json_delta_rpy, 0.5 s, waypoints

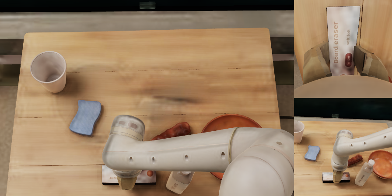R 468 45 34, 0 0 -100, 100 -1 0, 87. Camera 145 -1 1326, 39 -1 -92, -2 -100 0

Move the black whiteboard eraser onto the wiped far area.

{"arm": {"position": {"x": -2.3, "y": -0.3, "z": -10.4}, "rotation": {"roll": 0.0, "pitch": 0.2, "yaw": 0.1}, "grip": 0.23}}
